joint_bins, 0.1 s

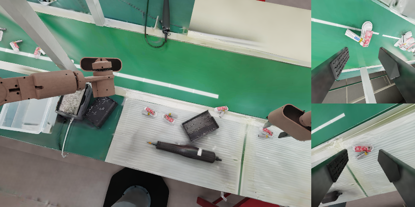R joints -21 45 33 -64 68 99 35, 511 -519 65, 1 -1 -100, -38 -92 0, 60. L joints -9 97 49 -59 -93 62 96, 646 258 51, 40 36 -84, -32 92 24, 62. Camera 267 -85 881, 29 7 -96, 23 -97 0

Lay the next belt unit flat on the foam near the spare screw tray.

128 128 128 128 128 128 128 184 128 128 128 129 127 128 128 193
